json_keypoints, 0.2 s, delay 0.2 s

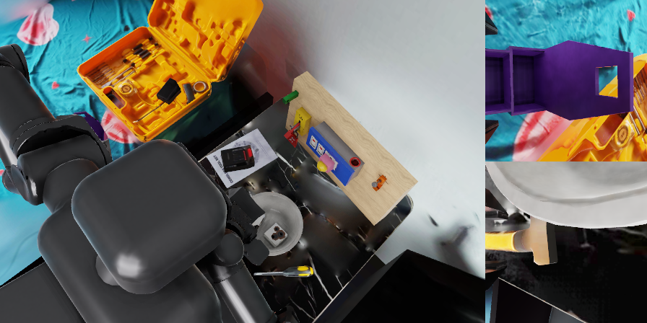R 204 123 20, -7 49 -87, -99 -14 0, 42. L 78 514 19, 36 54 -76, 83 -56 0, 85. Camera 33 -205 1086, 30 34 -89, 75 -66 0
{"right": {"points": [212.9, 64.2, 124.4, 235.2, 127.8, 20.3, 173.7, 119.0, 20.3]}, "left": {"points": [35.5, 449.6, 110.2, 122.0, 485.2, 18.4, 34.4, 543.7, 19.0]}}

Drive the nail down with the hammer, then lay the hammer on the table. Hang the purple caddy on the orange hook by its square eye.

{"right": {"points": [212.8, 64.5, 124.3, 214.1, 126.2, 20.9, 194.3, 123.4, 20.9]}, "left": {"points": [36.8, 448.8, 109.8, 95.9, 502.6, 18.2, 62.5, 524.8, 18.4]}}
